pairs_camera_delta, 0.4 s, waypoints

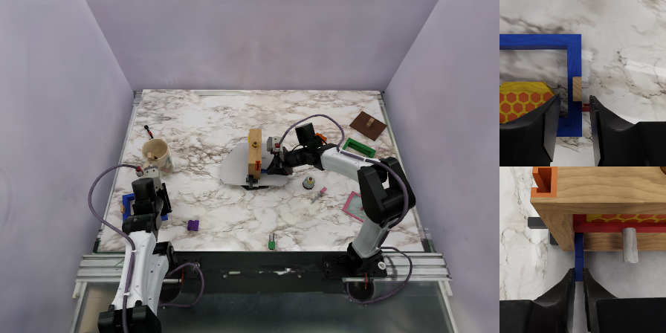R 70 13 1000, -87 22 43, 1 -88 47, 9. L -308 125 956, -18 -25 95, 97 -21 12, 31. Camera 951, 1 -50 -87

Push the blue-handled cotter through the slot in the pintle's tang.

R: position x=+0 y=+2 z=+3 rotation rx=-0.1 ry=+0.8 rz=-0.2 grip=-9 | L: position x=+0 y=+0 z=+0 grip=+1
